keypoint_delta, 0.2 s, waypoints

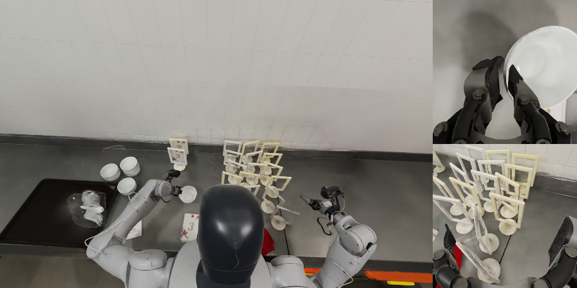R 491 811 402, -34 25 91, 94 3 35, 121. L -192 1063 510, 31 89 34, 94 -23 -25, 5. Camera 1157, 3 76 65, 100 -3 0

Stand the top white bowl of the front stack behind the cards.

L510533499495503499505500497
